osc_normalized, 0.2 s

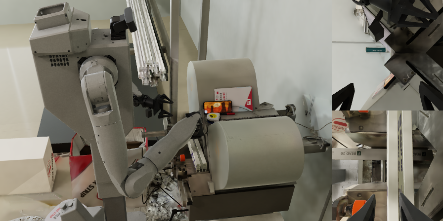R 432 2 133, 5 47 -88, 100 -1 5, 29. L 347 149 228, 81 -59 0, 0 -1 -100, 80. Camera 68 -1468 1340, 13 82 -56, 99 -15 0

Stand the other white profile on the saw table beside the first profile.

[0.001, 0.001, -0.002, 0.000, 0.000, 0.000, 0.35, 0.000, 0.000, 0.000, 0.000, 0.000, 0.000, -0.77]
